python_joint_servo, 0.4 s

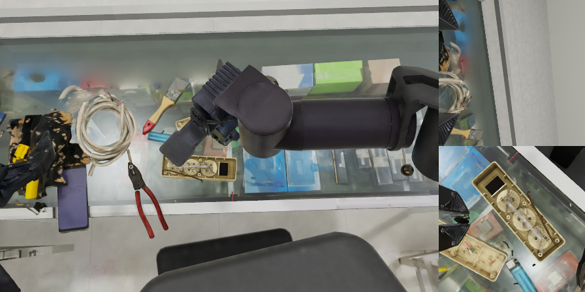R joints -59 -25 89 -106 30 43 83, 363 -17 65, 0 -1 -100, 78 62 -1, 13. L joints 19 8 28 -154 -15 68 -55, 383 333 236, 80 -21 -56, -27 -96 -3, 103. Camera 155 13 867, 22 -3 -97, -14 -99 0
right.servo_j([-1.038, -0.440, 1.557, -1.847, 0.523, 0.747, 1.457])
right.gripper.move(0.013)
left.servo_j([0.326, 0.144, 0.489, -2.681, -0.267, 1.194, -0.965])
left.gripper.move(0.103)

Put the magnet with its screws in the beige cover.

right.servo_j([-1.024, -0.228, 1.520, -1.606, 0.515, 0.888, 1.443])
right.gripper.move(0.000)
